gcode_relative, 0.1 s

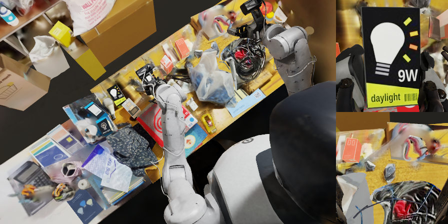R 564 -254 327, 81 11 -57, 14 -99 2, 120. L 534 168 133, 63 14 -76, 22 -98 1, 61. Camera 175 226 1129, 20 -7 -98, -39 -92 -1

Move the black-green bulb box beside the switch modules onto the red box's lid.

T2 G91 G1 X-11.6 Y0.3 Z0.9 A0.0 B0.0 C0.0 S29.7
